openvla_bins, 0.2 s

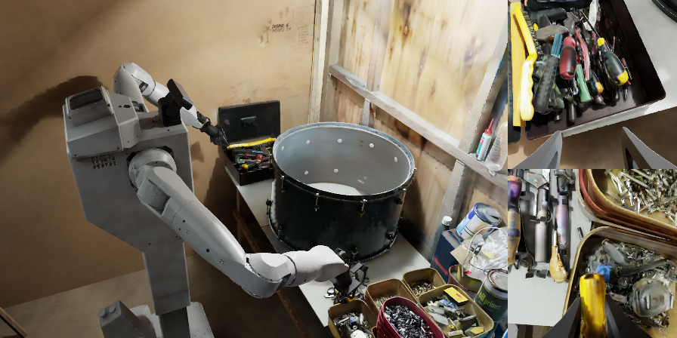R 368 486 1713, 34 75 57, 53 35 -77, 19. L -156 -150 2459, 65 49 58, 13 68 -72, 49. Base. Camera 1500, 0 -83 -56

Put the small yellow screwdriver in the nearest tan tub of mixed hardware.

134 142 104 139 133 137 0 128 128 128 128 128 128 140 128 128 128
